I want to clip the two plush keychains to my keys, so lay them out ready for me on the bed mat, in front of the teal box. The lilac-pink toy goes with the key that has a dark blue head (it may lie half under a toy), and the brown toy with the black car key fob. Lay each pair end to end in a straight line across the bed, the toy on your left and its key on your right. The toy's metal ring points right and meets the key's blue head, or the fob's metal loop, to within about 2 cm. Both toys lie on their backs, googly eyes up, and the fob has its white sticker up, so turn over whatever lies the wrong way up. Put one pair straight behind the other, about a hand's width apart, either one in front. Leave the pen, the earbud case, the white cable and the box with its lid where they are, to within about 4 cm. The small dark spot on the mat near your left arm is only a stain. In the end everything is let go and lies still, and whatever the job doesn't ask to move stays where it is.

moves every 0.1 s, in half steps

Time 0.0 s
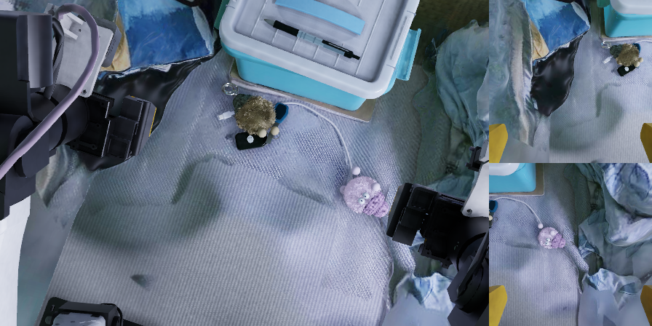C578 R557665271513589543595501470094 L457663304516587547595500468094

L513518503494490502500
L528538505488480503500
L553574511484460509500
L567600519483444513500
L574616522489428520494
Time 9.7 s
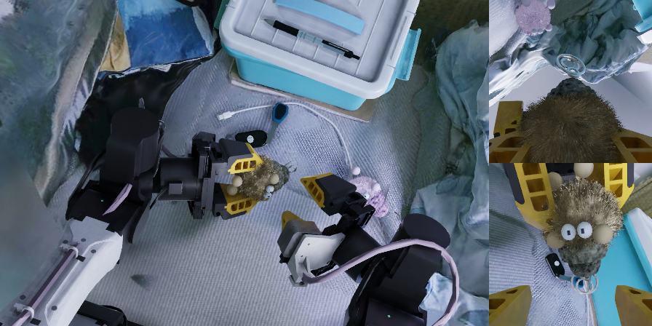C578 R515703282436534569535433565058 L506699288597524505511439579036

R488496495505492503500 L494508479491506496500
R490498494502494501500 L495508483493504496500
R493498498 L497502490
L499500496
hold
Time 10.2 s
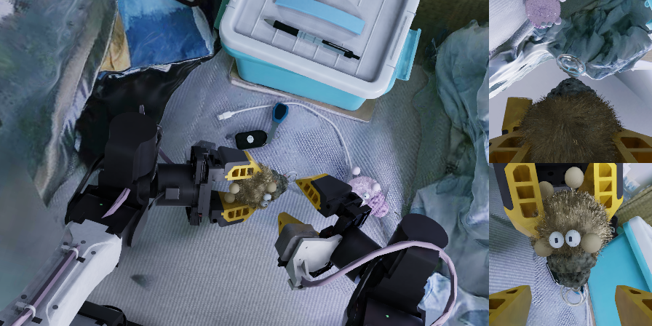C578 R514702282433532567533432565058 L505700285598522501512443581036

hold
hold
hold
R492504508
R482508519
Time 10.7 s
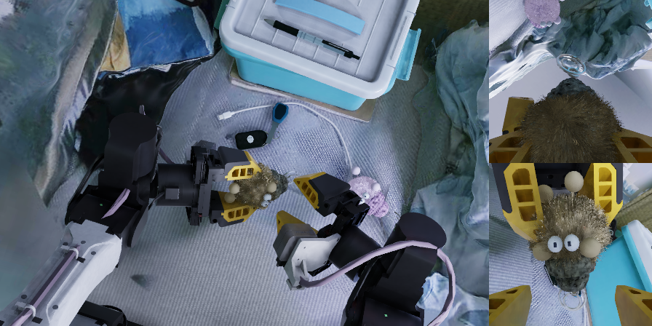C578 R512701283432531567531430564058 L505700285598521501512442581036

R474516528
R475524531490508503500
R483524529486510504500
R489524528486512504500
R499516521488512503495
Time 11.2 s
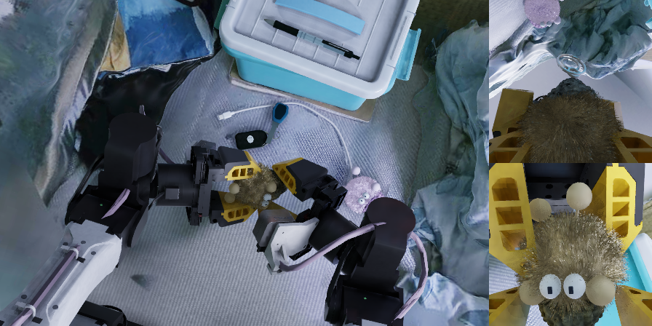C578 R506704287430530565530430565057 L505700285598521501512442581036

R506512513490512503495
R510508508492510500490
R508506506494508500490
R508506506496508499490
R508506506496508499490
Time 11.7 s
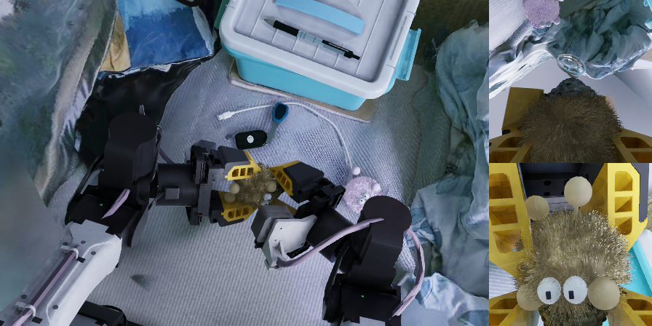C578 R506704288431531565531431566041 L505700285598522502511442581036

R510506506496508499490
R507504504498506499490
R507502504498506501490
R507502504498506501495
R507502504498504501495
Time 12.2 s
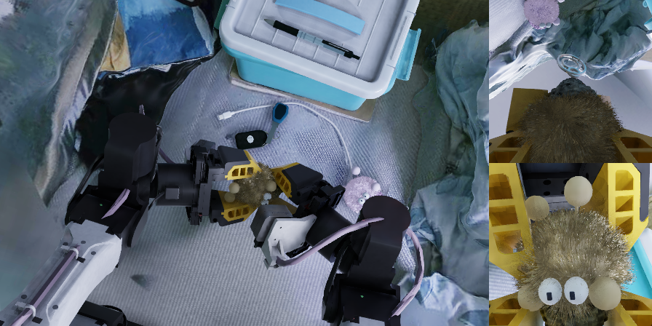C578 R506704288431531566532432566036 L505700286598522502511442581036

R505502503498504501495
R503502503498504501505
hold
hold
hold
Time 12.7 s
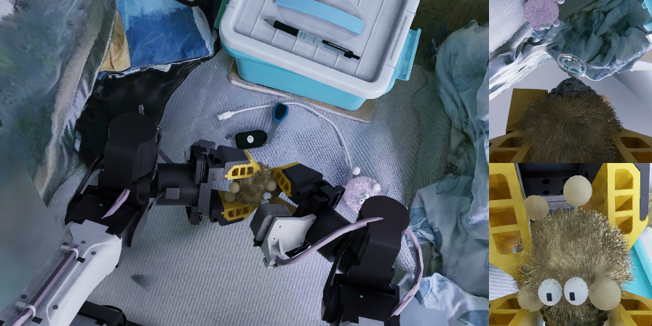C578 R506705288432532566532432566036 L505700286598522502511442581036

hold
L501498496
L499498496
L499498496
hold
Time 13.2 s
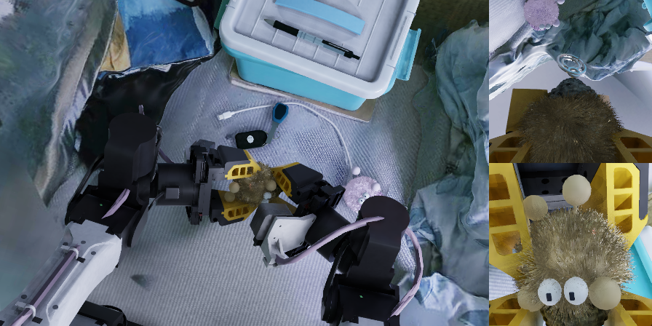C578 R506705288432532566533433566035 L505700286598522503511442581036

L501498498
hold
hold
L499498498500502500539
L499498498500502500539
R497498497 L500498500502502499520
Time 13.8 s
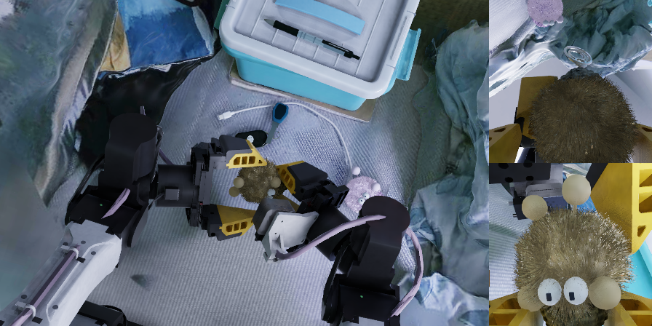C578 R507706289436534569535433566035 L505700285598521500512443582074

R490494492504490501500 L502496506
R487494491504490501500 L500498506
R487494491504490501500 L500498506
R490494492504490501500 L477494506503498503500
R492496494504492501500 L454488506
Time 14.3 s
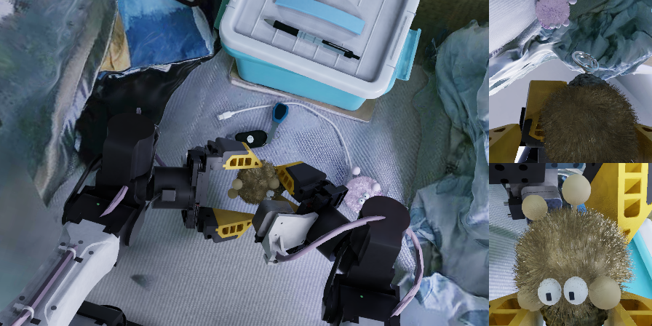C578 R507705289434533568534433566035 L502702284597524500512449585074

R495496495502494499500 L436464503527498507500
L429444496552498509500
R488512487482500503500 L425424491588506528500
R475522476466502505500 L423418490612512547500
R456536458440506500500 L425422512627524565500
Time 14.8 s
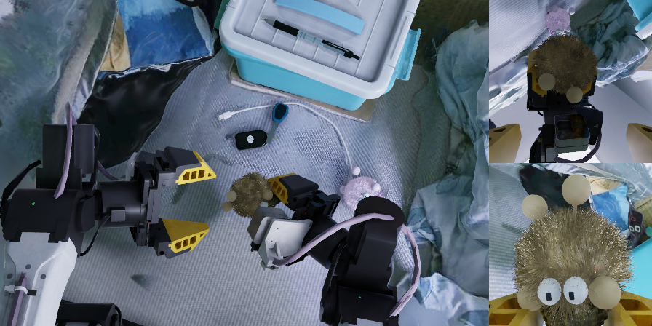C578 R503711283431542559533446577035 L486691279592538511518435574074

R441544450419512493500 L423434529627530578500
R438550448413518476500 L421444544615536587500
R442554453413522461500 L417450547602536595500
R449560458424526448500 L416450550591538600500
R457564464434528439500 L414454550577536603500
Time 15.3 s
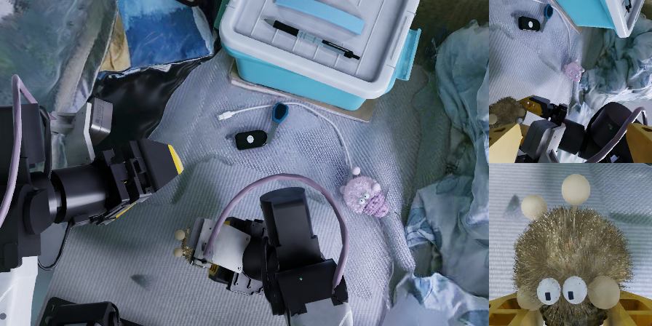C578 R486724265443580517526499596035 L473675285568567531566426515074

R477556483456526445500 L415454560566538607500
R492550502474524455500 L415452570556540609500
R504542514483520467500 L428458579542540603500
R506538515487514476500 L437462583532538597500
R505520517496510485500 L450474569521530579500
